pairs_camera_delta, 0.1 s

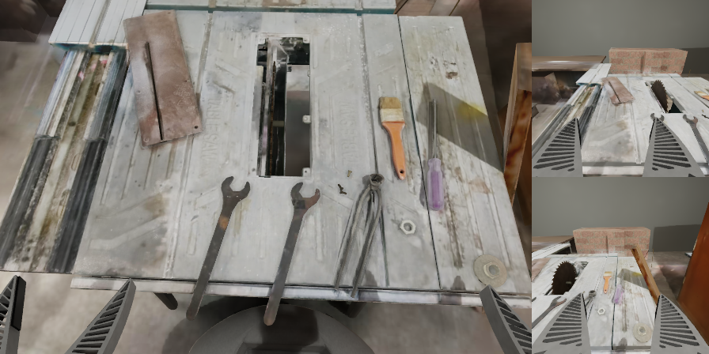R 307 134 343, 5 -72 69, 100 6 -1, 119. L -223 129 367, 3 -70 71, 100 2 -1, 119. Camera 551, -1 -39 -92

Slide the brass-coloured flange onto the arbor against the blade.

R: position x=+8 y=+0 z=+9 rotation rx=+0.5 ry=-0.5 rz=-1.3 grip=-40
